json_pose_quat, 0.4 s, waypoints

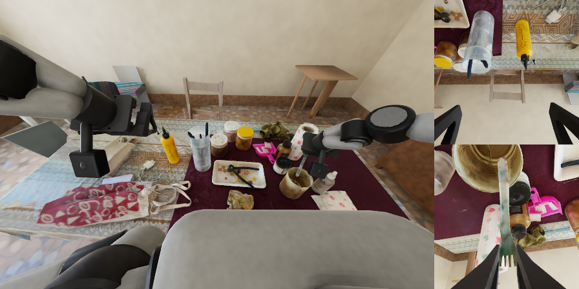R 406 -285 251, 40 -13 -91, 34 94 1, 16. L 314 254 442, 55 -5 -84, 5 100 -3, 89. Base. Camera 63 59 649, 69 0 -72, 1 -100 0
{"right": {"position": [0.406, -0.285, 0.251], "rotation": [0.212, 0.170, 0.962, -0.032], "gripper": 0.016}, "left": {"position": [0.314, 0.254, 0.442], "rotation": [0.286, 0.022, 0.958, -0.020], "gripper": 0.089}, "base": [0.000, 0.000, 0.000]}

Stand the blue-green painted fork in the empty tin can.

{"right": {"position": [0.405, -0.297, 0.252], "rotation": [0.221, 0.170, 0.960, -0.034], "gripper": 0.000}, "left": {"rotation": [0.285, 0.023, 0.958, -0.018]}}
